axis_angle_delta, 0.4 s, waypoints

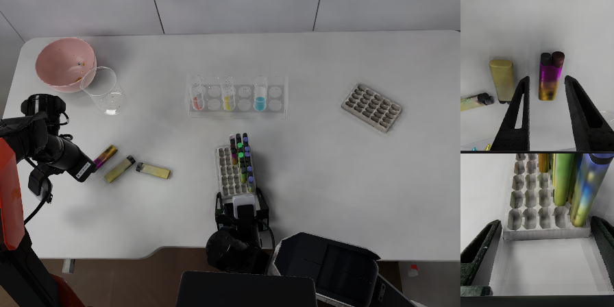R 277 10 14, 92 14 -36, 14 -99 -2, 78. L 339 350 37, 16 -13 -98, 63 77 0, 28. Camera 8 -15 868, 40 5 -92, 3 -100 -4

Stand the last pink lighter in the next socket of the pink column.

right position: 0.0 0.0 0.0; rotation: 0.93 -0.31 0.20 0.1; gripper: 6.6
left position: 0.5 0.2 -2.5; rotation: -0.43 -0.05 -0.90 1.3; gripper: 2.9
